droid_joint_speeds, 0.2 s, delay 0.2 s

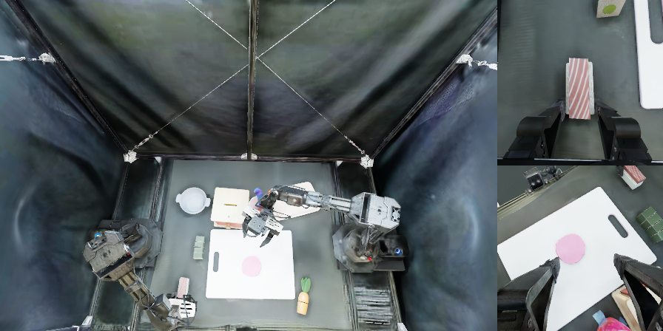R joints -18 9 8 48 69 -94, -12 -21 202, -61 35 -71, 50 86 -1, 61. L joints -53 16 27 13 64 31, -195 255 25, 38 3 -93, -4 -100 -4, 36. Camera -213 6 1221, 45 0 -89, 2 -100 1

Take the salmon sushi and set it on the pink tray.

[0.00, 0.00, 0.00, 0.00, 0.00, 0.00, 0.01, 0.43, -0.17, -0.29, 0.19, 0.27, 0.83, 0.58]
